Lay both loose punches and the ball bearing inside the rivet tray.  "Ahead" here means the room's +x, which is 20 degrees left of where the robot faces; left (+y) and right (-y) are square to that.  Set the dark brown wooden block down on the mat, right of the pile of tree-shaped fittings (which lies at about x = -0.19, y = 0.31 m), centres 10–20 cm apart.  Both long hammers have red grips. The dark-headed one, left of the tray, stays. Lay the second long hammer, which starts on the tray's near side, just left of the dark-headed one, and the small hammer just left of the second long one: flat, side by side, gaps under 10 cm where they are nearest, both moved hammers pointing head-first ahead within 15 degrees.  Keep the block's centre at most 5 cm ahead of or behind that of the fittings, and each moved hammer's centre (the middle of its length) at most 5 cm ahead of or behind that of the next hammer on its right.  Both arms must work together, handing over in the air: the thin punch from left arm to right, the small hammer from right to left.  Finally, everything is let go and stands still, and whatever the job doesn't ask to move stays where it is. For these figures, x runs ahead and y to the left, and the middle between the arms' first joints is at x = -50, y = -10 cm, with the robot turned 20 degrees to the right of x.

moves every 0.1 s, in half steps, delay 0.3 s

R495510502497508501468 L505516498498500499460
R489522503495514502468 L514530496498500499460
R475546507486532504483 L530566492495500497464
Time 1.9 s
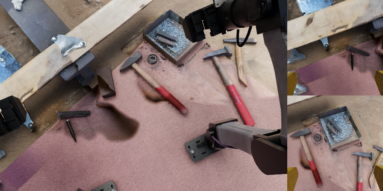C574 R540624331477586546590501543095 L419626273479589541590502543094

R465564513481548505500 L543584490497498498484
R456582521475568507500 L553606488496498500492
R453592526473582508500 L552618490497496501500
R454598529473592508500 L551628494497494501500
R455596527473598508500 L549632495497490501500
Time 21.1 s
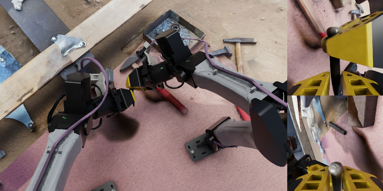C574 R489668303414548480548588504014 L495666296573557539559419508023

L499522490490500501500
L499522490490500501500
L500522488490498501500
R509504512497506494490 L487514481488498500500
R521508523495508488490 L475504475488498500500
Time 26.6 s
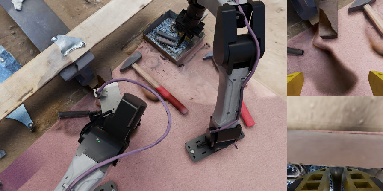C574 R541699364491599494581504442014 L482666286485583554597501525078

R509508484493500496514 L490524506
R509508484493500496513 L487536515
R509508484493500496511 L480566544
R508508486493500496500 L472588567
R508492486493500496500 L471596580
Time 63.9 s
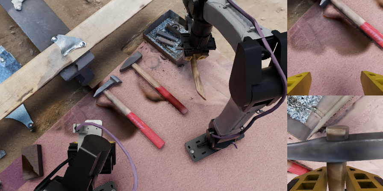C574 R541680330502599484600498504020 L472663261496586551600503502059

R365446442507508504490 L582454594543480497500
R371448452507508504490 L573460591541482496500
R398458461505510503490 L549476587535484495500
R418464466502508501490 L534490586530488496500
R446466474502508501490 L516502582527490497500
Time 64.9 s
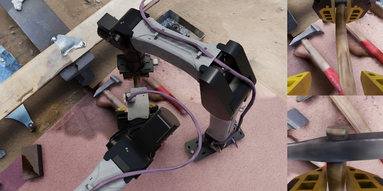C574 R495674312502599488600499508020 L498664287489573568599502513059

R496470495 L495512534511500501500
R496470495 L494510527510500503500
R496470495 L493508521507498504500
R496470495 L490506517507498504500
R495470497 L488504516507496504500
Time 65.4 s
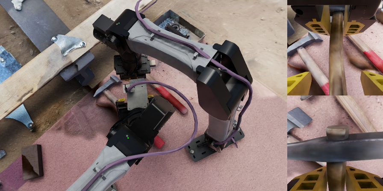C574 R494674311503599488600498506021 L497669295489571570599501514059

R495474497 L489502515507496504500
R499480497 L489504512505496503500
R502484497 L487504511505496503500
R501484498 L487504511505496503500
R499484497 L487502511507496504500
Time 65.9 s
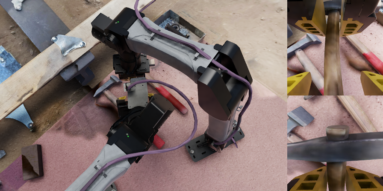C574 R493672311502599488600499506021 L498669296490570570599501514059

R499484497 L488504509507496504500
R498484499 L488502509506496506500
R498484499 L488502509506496506500
R498484499 L488502509506496506500
R498484499 L488502509507496504500
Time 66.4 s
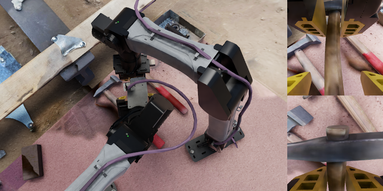C574 R493672311502599488600498506021 L498669296490570570599501513059

R498484499 L488502509507496504500
R498484499 L488502509507496504500
R498484499 L488500509504496505500
R498486499 L488500509504496505500
R498488499 L488500509504496505500
R500488500 L489500508505496503500
R500490500 L491500508505496503500
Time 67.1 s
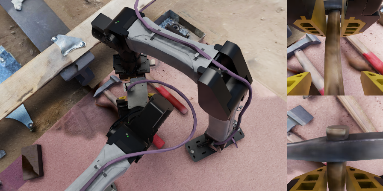C574 R493672311503599488600498506021 L498669296490570571599501513059

R500490500 L489500508505496503500
R500490500 L489500508504496505500
R500490500 L489500508504496505500
R500490500 L489500508504494505500
R500490500 L489500508504494505500
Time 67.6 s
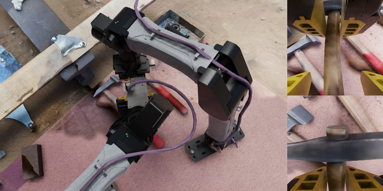C574 R493672310502599488600498506021 L498669296490570571599501513059

R500492500 L489500508504494505500
L489500508504494505500
L489498508505494503500
L489498508505496503500
L492498507505496503460
L491498504503496502460
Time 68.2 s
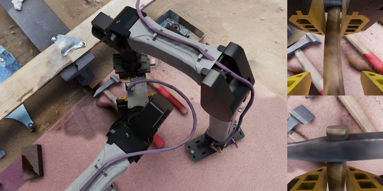C574 R493670310501599488600500506021 L497670296490570571599501513059

L491500504503496502460
L494500503503498502478
L494500503503498502478
L494500503502498501479
L494500503
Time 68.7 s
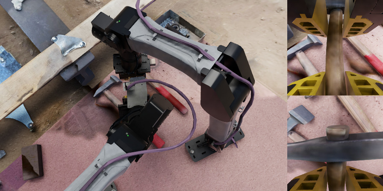C574 R493670310501599489600499506021 L497669297489569571599501514021

L494500503
L495500502
L495500502
L495500502
L496500503
L495500502
L496500503
L496500503
L496500503
L496500503
L496500503
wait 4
R503502499500498500530
R503502499500498500530
R503502499500500500524
R500506500 L507488504
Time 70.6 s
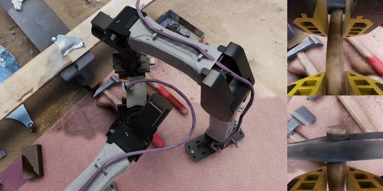C574 R493670311501599489600500506025 L496670297488569572599502515021

R499508502 L510482506506500497490
R499510502 L510482506507500495490
R499510502 L509482508506500497490
R499510502 L508482507506500497490
R498492503 L508482507506500497490
R499474506 L508482507506500497490
R506440515503500499500 L498486495506494497490
R516418520504498497500 L489490482506488497490
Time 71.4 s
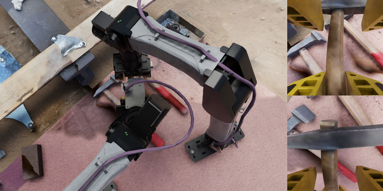C574 R494669310500599489600500507049 L495672296486571569599504515021

R558422540514490499500 L464502450506474497490
R596438558525484496500 L439512420507460499490
R634464576537478496500 L410520390506446501490
R644476586548472497500 L394526378506434501490
R632488588549468498500 L384530373507428504490
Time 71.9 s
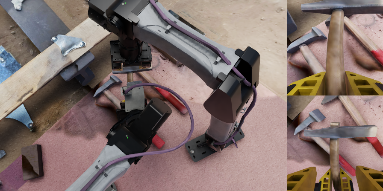C574 R494653314494600495599506511049 L494673292484571569598503519021

R607492595550468501500 L376536370508424507490
R576498589543470501500 L387552391508434509490
R556506580537472500500 L396564412509444512490
R534508565528478500500 L420564446509462512490
R521510553521482500500 L445562471510476515490
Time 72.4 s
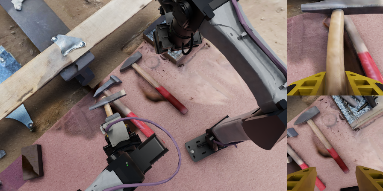C574 R523644325491597520597504523049 L480682270465573559587501550021

R509510542515488502500 L466544490511486513490
R505514535511492501500 L479528500512494511490
R500516528506496501500 L480512503510498510490
R497518526 L477506501509500512490
R496518523 L471504498506500517490
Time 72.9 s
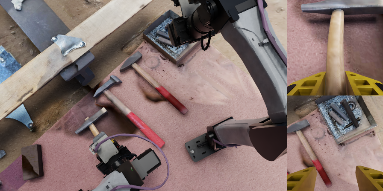C574 R531642333488594533594500534049 L471696260454573551575501566021

R496518523 L468504496504500521490
R497518521 L466498495503500523490
R497518521 L467494493503500520490
R497518521 L468494491501500519490
R497518521 L468494491501500519490
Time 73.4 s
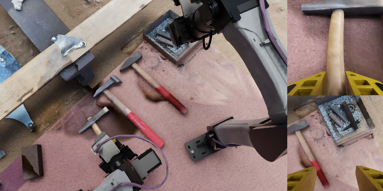C574 R531642333488594533593499536049 L472699262455572553574496567021

R497518521 L468492491501500519490
R496516519 L468492491501500519490
R496512516 L469492490501500519490
R496508511 L469492490501500519490
R498508508 L468492491501500519490
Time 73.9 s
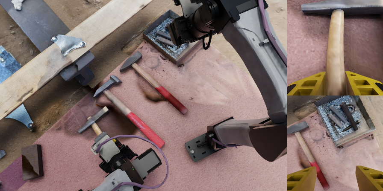C574 R531643334488593534593499536049 L472700262455572553574496567021

R499510506 L469494490499500518490
R499510506 L469494490499500518490
R497510505 L469492490499500518490
R498510503 L469494490499500518490
R498510503 L469494490499500518490
R498510503 L469494490499500518490
R498510503 L469494490499500518490
R498510503 L469494490499500518490
R498510503 L469494490499500518490
R499506502 L473492491499500518490
L480492495499502513490
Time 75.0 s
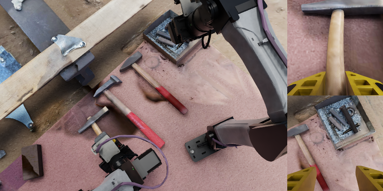C574 R531643336487593535593499536049 L472700262455572553574496567021

L485492498500502512490
L486492497501502510490
L488492498501502510490
L488492498501502510490
L489492499500502509490
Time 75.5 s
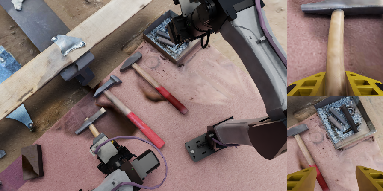C574 R530644336487593535593499536049 L470700261453570553574499567021

L488492498500500509490
L488492498500500509518
L488492498500502509518
L489492499500502509516
L492500493495500504500
L494504490492500502500
L495506488490500501500
L496506486490500501500
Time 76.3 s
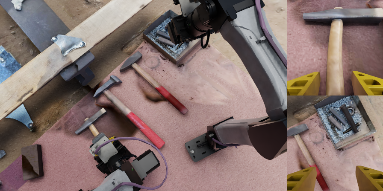C574 R530644336487593535593499536049 L469698262451566556574499567037

L496508486490500501500
L496490486490500501500
L496472486488500500500
L493432484488500500500
L490398485489500499500
L468388475487500502500
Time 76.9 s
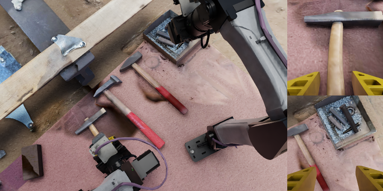C574 R530644336487593534594499535049 L469697262450565557574499567038

L442394460483500509500
L425424453478502515500
L427444454477502517500
L445466462478504515500
L462478469479506513500
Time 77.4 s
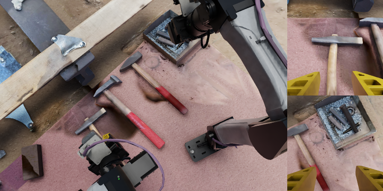C574 R530644336487593534594499535049 L467677262454566560573490567038

L479488477482506508500
L486492480484504505500
L493494487487502502500
L497496489488502500500
L500498491489502499500
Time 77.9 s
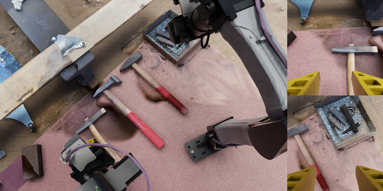C574 R530644336487593534594499535049 L458670258450565557574498567038

L500498491490502497500
L500498491490502497500
L502498492490502497500
L502500492490502497500
L503500490490502497500
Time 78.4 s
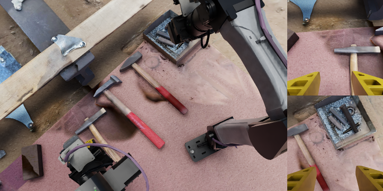C574 R530644336487593534594500535049 L457670258449565556574500567038

L503500490490502497500
L503500490490502497500
L503500490490502497500
L502500492490502497500
L504500493490502497500
L505500491490502497500
L505500491491502495500
L505500491491502495500
L504500493491500495500
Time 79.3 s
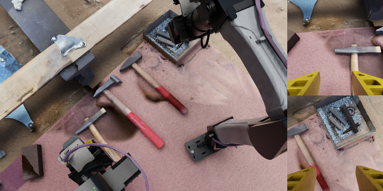C574 R530644336487593534594500535049 L457670258449565556574500567038

L505500491491502495500
L505500491491502495500
L505500491491502495500
L505500491491502495500
L504500493491502495500
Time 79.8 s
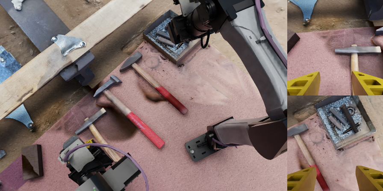C574 R530644336487593534594500535049 L457670258449565556574501567038

L505500491491502495500
L505500491491502495500
L505500491491500495500
L505500491491500495500
L505500491491502495500
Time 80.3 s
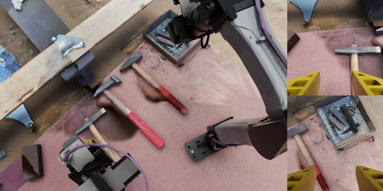C574 R530644336487593534594500535049 L457670258449565556574500567038

L505500491491502495500
L505500491491502495500
L505500491490500497500
L505500491491500495500
L505500491491502495500
L504500493494502494500
L505500491491502495500
L505502491491500495500
L505502491491500495500
done
